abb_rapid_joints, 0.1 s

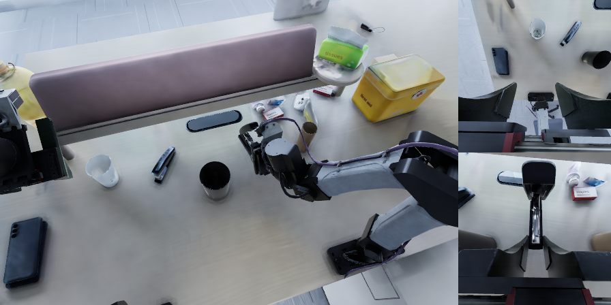R joints 38 92 32 31 25 15, 344 -122 65, 88 15 -45, 16 -99 -2, 31. L joints 10 85 111 -88 5 9, 272 351 324, 48 0 -88, 0 -100 0, 87. Camera -24 80 747, 50 -15 -85, -29 -96 0
T_ROB_R: MoveAbsJ [38.1,92.0,31.6,30.8,25.5,14.9], vmax, fine, tool0;
T_ROB_R: g_MoveTo 30.9;
T_ROB_L: MoveAbsJ [10.4,84.7,111.2,-87.8,5.0,9.1], vmax, fine, tool0;
T_ROB_L: g_MoveTo 87.0;

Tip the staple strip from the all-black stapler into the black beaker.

T_ROB_R: MoveAbsJ [31.8,83.2,42.4,5.8,8.1,18.8], vmax, fine, tool0;
T_ROB_R: g_MoveTo 0.0;
